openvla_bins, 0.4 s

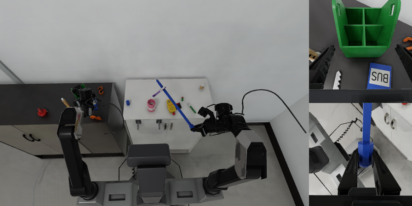R 201 131 870, -72 19 67, 57 -40 72, 22. L -456 -44 1071, -49 -34 80, 82 -48 30, 102. Camera 958, 1 -52 -86

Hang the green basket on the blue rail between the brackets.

128 128 128 128 128 128 0 120 122 141 129 128 128 148
